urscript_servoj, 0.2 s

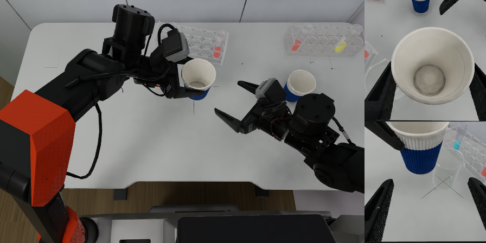R joints 36 95 -33 -45 12 -2, 298 -59 194, 63 74 -26, 76 -65 1, 83. L joints -27 114 -91 18 -49 32, 343 20 209, 12 -90 -43, -99 -13 0, 70. Camera 50 53 698, 36 0 -93, 0 -100 0
servoj([0.6331, 1.6537, -0.5764, -0.7845, 0.2055, -0.0290]) # right
rq_move(46) # right
servoj([-0.4747, 1.9944, -1.5910, 0.3137, -0.8539, 0.5589]) # left
rq_move(77) # left

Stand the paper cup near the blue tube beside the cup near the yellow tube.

servoj([0.6463, 1.6802, -0.5871, -0.8009, 0.2093, -0.0285]) # right
rq_move(47) # right
servoj([-0.4868, 2.0247, -1.6392, 0.3458, -0.8710, 0.5795]) # left
rq_move(81) # left
